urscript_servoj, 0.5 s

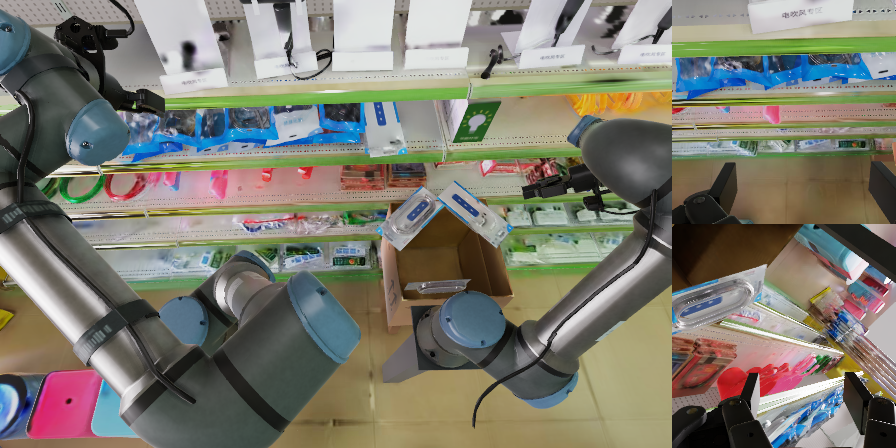R joints -131 -124 -94 -96 131 80, 389 -582 77, 4 84 -54, -68 42 60, 59. L joints -45 -53 -110 -84 70 41, 376 362 444, 51 2 -86, 0 -100 -2, 88. Camera -154 -33 953, 46 1 -89, -2 -100 -2
servoj([-2.2846, -2.1591, -1.6445, -1.6689, 2.2862, 1.3885]) # right
rq_move(83) # right
servoj([-0.7779, -0.9257, -1.9191, -1.4593, 1.2190, 0.7095]) # left
rq_move(0) # left

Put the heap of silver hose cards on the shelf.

servoj([-2.3215, -2.2646, -1.5784, -1.7311, 2.3173, 1.3793]) # right
rq_move(81) # right
